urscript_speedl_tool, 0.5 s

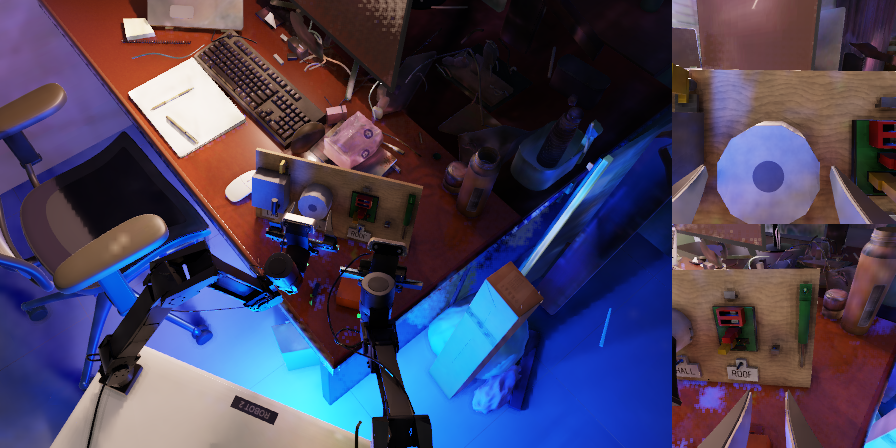R 103 1082 566, 16 32 93, 98 4 -19, 25. L -58 1118 696, 27 -11 96, 96 -1 -27, 86. Camera 1244, 0 86 51, 100 0 0

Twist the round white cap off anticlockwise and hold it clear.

speedl(in_tool([0.002, 0.000, -0.001, 0.00, 0.01, 0.00]), a=5) # right
rq_move(183) # right
speedl(in_tool([-0.011, 0.003, 0.023, 0.00, 0.00, 0.00]), a=5) # left
rq_move(6) # left
